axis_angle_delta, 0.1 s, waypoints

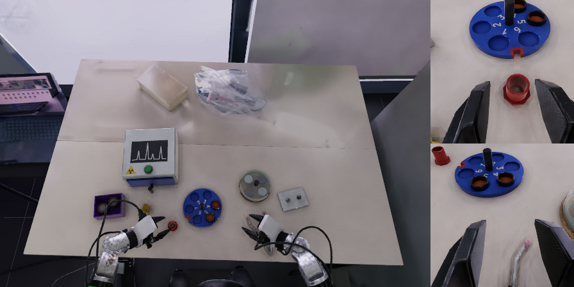R 248 -91 61, 49 76 -42, 84 -54 -2, 42. L 239 172 50, 46 -73 -51, -85 -53 0, 38. Camera 78 15 985, 43 0 -90, 2 -100 0

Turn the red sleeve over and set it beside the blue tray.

right position: 0.0 0.0 0.0; rotation: 0.20 -0.98 -0.05 0.7; gripper: 4.3
left position: -0.1 -0.1 0.0; rotation: -0.96 0.19 -0.22 0.4; gripper: 3.8
